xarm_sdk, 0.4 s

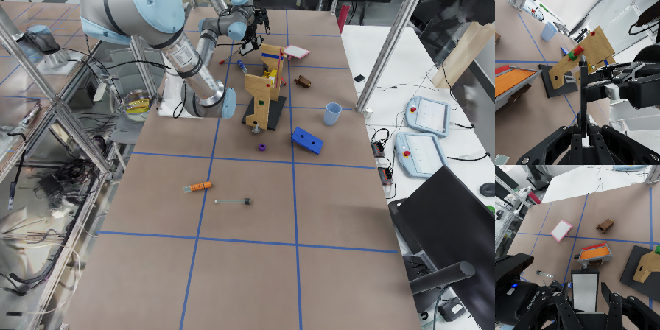R 383 198 259, 24 41 -88, 24 -90 -36, 70. L 321 212 222, 2 -87 -49, -48 -43 76, 11. Camera 414 -1141 1008, -3 58 -82, 100 6 0
right.set_servo_cartesian([382.7, 198.5, 259.3, -157.8, -18.1, 7.7])
right.set_gripper_position(681)
left.set_servo_cartesian([321.5, 212.3, 222.3, 122.4, -25.1, -13.9])
left.set_gripper_position(105)

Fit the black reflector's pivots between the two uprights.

right.set_servo_cartesian([372.5, 180.3, 298.0, -157.8, -18.1, 7.6])
right.set_gripper_position(676)
left.set_gripper_position(4)
